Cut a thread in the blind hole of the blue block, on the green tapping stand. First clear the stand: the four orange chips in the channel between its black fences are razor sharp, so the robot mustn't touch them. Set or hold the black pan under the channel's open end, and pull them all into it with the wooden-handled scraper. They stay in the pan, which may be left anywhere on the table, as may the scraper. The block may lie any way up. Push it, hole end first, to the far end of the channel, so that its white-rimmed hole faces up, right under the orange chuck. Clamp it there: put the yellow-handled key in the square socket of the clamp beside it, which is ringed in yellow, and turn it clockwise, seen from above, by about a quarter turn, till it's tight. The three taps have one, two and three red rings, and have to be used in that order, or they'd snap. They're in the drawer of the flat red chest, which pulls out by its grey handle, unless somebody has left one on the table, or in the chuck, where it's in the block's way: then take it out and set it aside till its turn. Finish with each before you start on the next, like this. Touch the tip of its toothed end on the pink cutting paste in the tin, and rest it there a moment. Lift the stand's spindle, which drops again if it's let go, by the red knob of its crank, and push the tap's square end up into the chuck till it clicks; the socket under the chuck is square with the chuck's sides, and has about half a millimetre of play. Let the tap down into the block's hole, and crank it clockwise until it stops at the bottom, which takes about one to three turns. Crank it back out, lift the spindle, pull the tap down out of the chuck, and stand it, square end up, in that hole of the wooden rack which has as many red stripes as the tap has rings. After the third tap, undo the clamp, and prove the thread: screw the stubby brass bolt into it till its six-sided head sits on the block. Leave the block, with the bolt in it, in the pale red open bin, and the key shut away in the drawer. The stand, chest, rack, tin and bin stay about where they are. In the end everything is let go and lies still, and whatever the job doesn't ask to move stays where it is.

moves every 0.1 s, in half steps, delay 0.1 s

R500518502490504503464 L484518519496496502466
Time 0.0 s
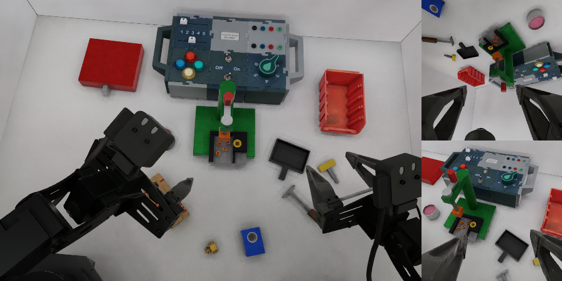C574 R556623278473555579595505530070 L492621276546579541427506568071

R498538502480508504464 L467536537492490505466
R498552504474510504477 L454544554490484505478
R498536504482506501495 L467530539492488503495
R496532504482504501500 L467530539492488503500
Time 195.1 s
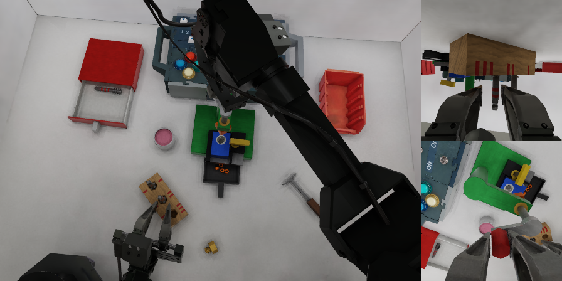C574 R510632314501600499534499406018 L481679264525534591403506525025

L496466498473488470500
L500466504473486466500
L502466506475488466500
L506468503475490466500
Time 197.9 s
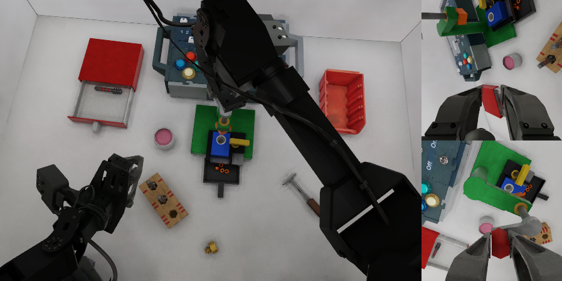C574 R510632314501600499534499406018 L473644282526568568466572440025

L504502504462478521500
L506502503462480521500
L504500506464480521500
L505498510487492507500
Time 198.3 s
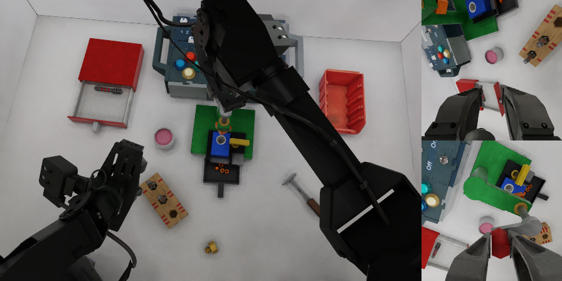C574 R510632314501600499534499406018 L473645281506586550466549420025

L503500514510502495500
L503498518527512484500
L499500518534516479500
L497500516536518479500
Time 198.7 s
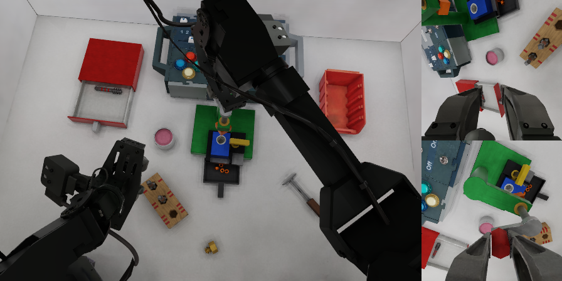C574 R510632314501600499534499406018 L473645282513582556467557425025

L497500516538518479500
L499500514531518485500
L501500510525516490500
L501502510522514494500
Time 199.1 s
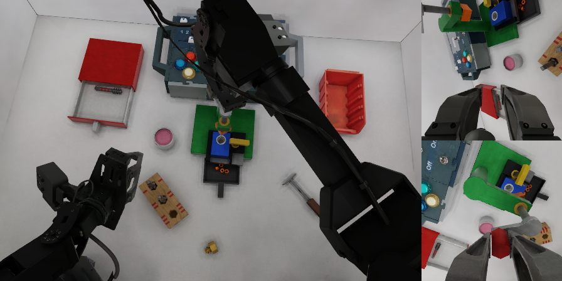C574 R510632314501600499534499406018 L473644283529566570472575440025

L501502508522514496500
L490508519514512499500
L486510525508510501500
L480514528502506506500
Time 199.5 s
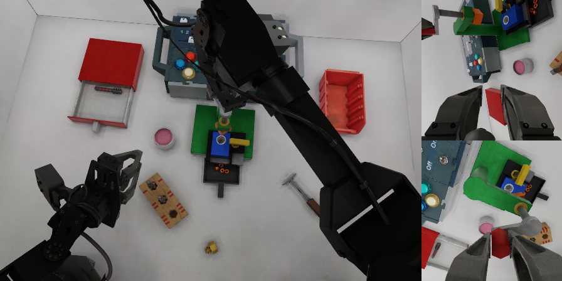C574 R510632314501600499534499406018 L472643285537556575478583449025

L471530535487500511500
L460544545473494512500
L464530547477490508500
L466530551474490504500
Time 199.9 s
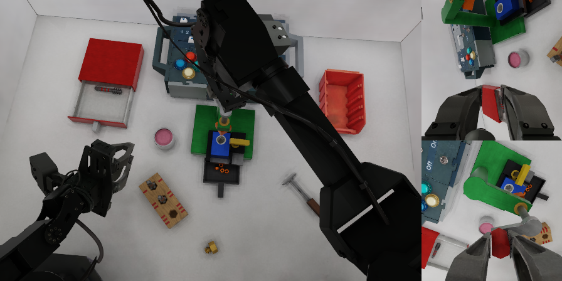C574 R510632314501600499534499406018 L467648290533563570476578441025

L466540555468490503500
L466534551472492502500
L462536551470492500500
L461540557468492499500
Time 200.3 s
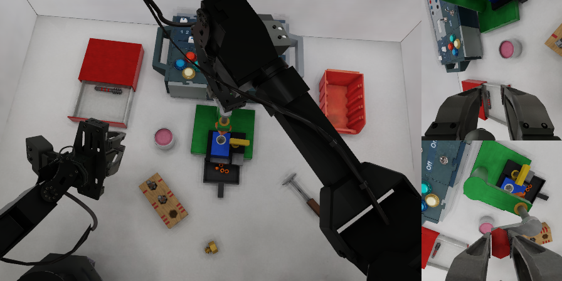C574 R510632314501600499534499406018 L461654297529575560479566428025

L464536551472492498500
L460538553472492498500
L458542556468494497500
L458540554472494496500
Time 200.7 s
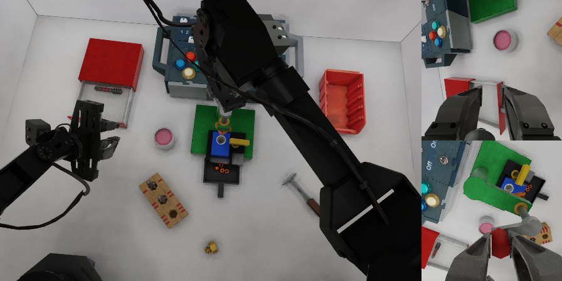C574 R510632314501600499534499406018 L456660304528584546483552416025

L454540554472496496500
L455542558470498496500
L453542558470498496500
L451544558472498496500
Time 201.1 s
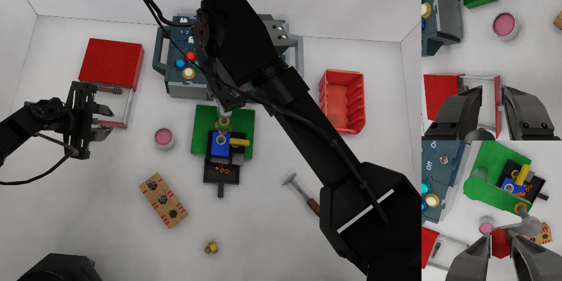C574 R510632314501600499534499406018 L448668314530591529486534407025

L451546558472500496500
L447546561472500496500
L459530543480500498500
L459532543478500500500
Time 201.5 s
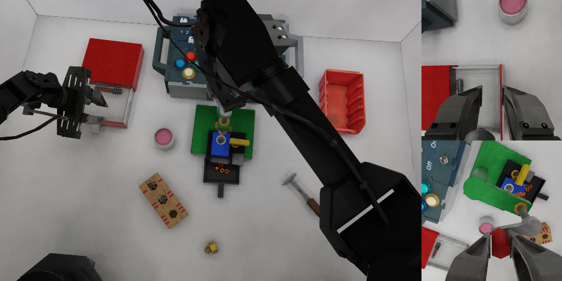C574 R510632314501600499534499406018 L442675321533593515485520403025

L456538550472502500500
L457536544474502500500
L464540529480500500500
L473542518486498499500
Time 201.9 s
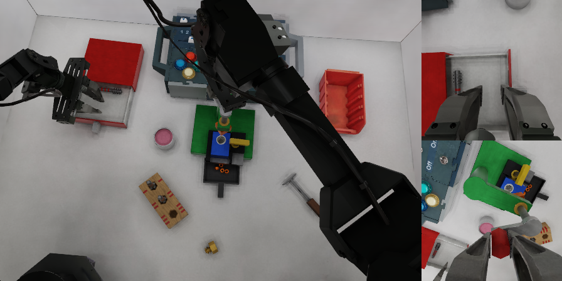C574 R510632314501600499534499406018 L438682327533594500484506402025

L481532512490498501500
L484526501
L484518495
L483516493
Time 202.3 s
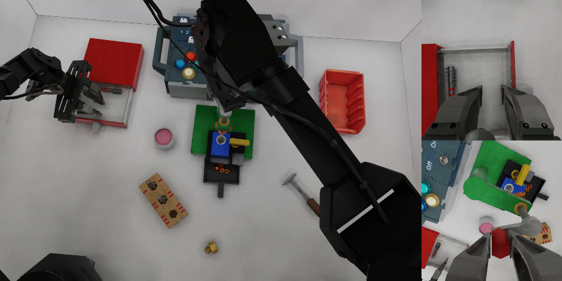C574 R510632313501600499534499406018 L436687328534594495483500401025

L485512485
L486508481
L487502483
L485496487
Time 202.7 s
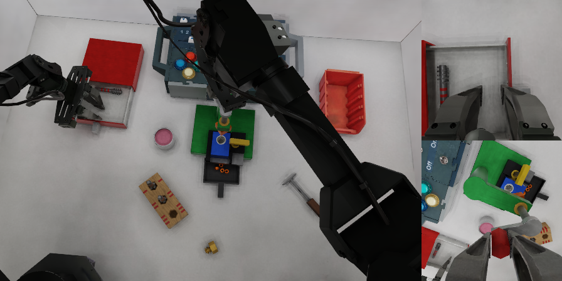C574 R510632313501600499534499406018 L436690325533594494483500401025

L485492487
L487488489
L487488491
L488486499
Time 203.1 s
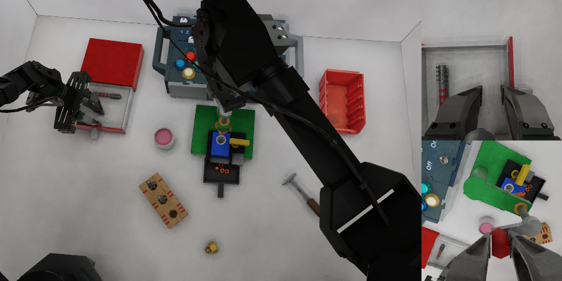C574 R510632313501600499534499406018 L435691322534594494484499401025

L486490499
L488490501
R502496502 L486490501
L486490501
L488490501
L488492503
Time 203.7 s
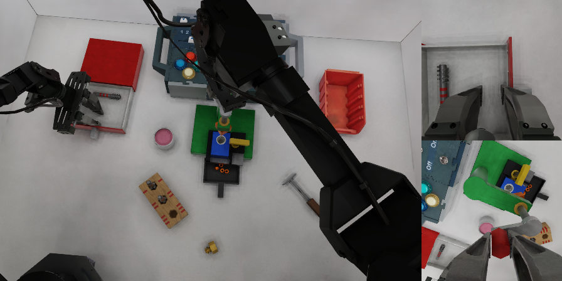C574 R510632313501600499534499406018 L435690322534594495484500401025

L492494503
R502496502 L498496502
hold
hold
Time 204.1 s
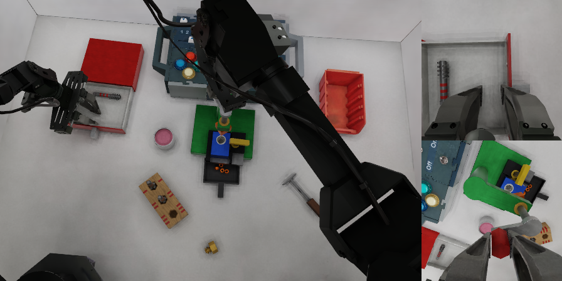C574 R510632313501600499534499406018 L434689322533594495484500401025

L500498504
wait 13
L504492530502500500496
L509482557
L509488555
L512504547
L512512545
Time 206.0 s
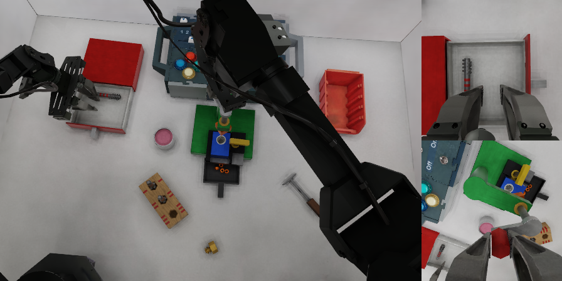C574 R510632313501600499534499406018 L434685331533594498485503401023

L512514543
R502496502 L513520533496500500500
L514526523
L513526517
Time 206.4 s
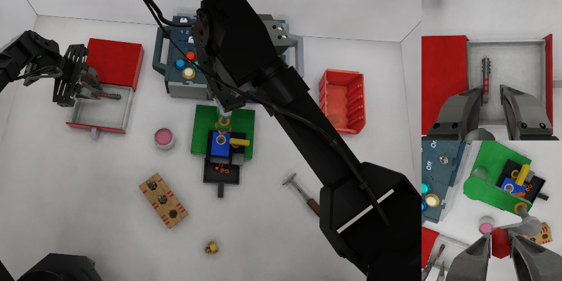C574 R510632313501600499534499406018 L435685338533594497486502401023

L511526509
L512530501
L510530495
L512532497
